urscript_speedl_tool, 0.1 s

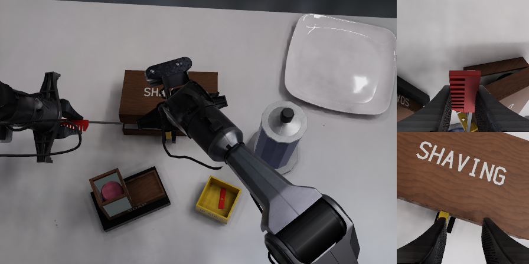R -36 871 402, -10 92 38, 96 -1 28, 32. L -240 875 381, 44 88 18, 4 -22 97, 22. Camera 985, 0 92 39, 100 0 0

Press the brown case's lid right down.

speedl(in_tool([0.017, 0.033, -0.004, 0.18, -0.05, -0.37]), a=5) # right
rq_move(172) # right
speedl(in_tool([-0.096, -0.029, 0.117, 0.12, -0.04, 0.00]), a=5) # left
rq_move(255) # left
